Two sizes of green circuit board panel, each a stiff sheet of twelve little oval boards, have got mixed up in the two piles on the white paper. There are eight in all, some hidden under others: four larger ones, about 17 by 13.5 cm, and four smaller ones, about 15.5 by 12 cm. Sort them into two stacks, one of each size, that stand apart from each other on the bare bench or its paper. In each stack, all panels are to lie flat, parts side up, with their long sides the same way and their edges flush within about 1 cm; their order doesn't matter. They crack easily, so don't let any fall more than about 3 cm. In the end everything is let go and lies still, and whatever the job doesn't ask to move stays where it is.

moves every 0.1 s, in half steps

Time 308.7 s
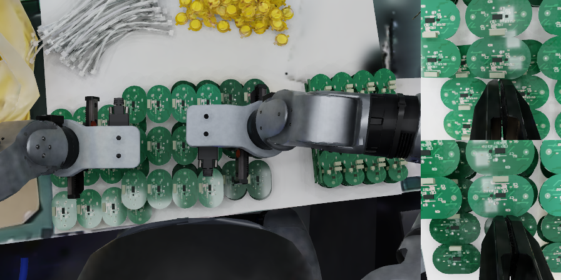C581 R506675279459591500501501600000e561614269 L471675275540591512503512401000e425606246

R526504502 L543496509
R526504500500498502500 L541496509
R518504497 L536496505
R518504497 L536496507502506496500
R522504500500500502500 L539496509502506496500
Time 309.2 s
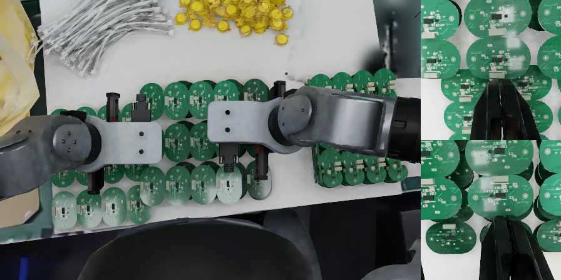C581 R512675280459591500502501600000e566612266 L477676277540591511502511401000e427609251

R528504502 L543494511502506496500
R528504502 L543494513
R528504500 L541494513
R528506500 L543496513504504498500
R526506500 L541494513504504498500
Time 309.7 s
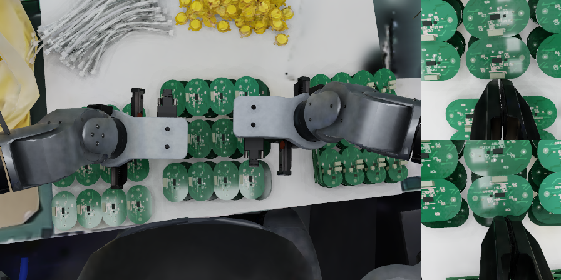C581 R519675281459591501503500600000e570610263 L485676278540591509500510401000e431612256

R520504499 L535494513504504496500
R508506497 L523494512504504496500
R500506494 L515494509504504496500
R499510492 L514496507504504496500
R499510492 L514496507506504496500
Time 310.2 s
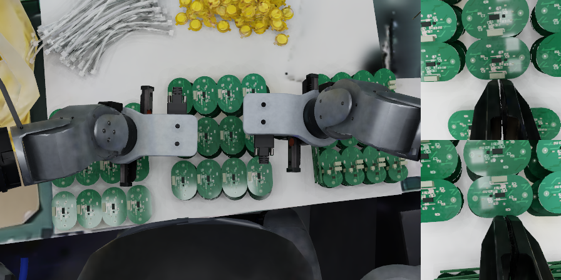C581 R521675282459591502503499600000e571609262 L487676279540591509500510400000e433613258

R501510492 L512498507506504496500
R505512490 L508500505504504496500
R505514490 L506502504504504496500
R505514490 L506504506504504496500
R507512492 L504504506504504498500
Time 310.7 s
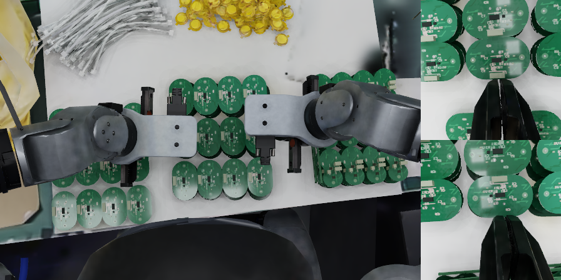C581 R521677282458591502502499600000e572609261 L487677278541591509500510400000e433613258

R509508491 L500502506
R513508491 L498502506
R515508491 L494502506
R517508493 L494500506
R519510493 L492500505
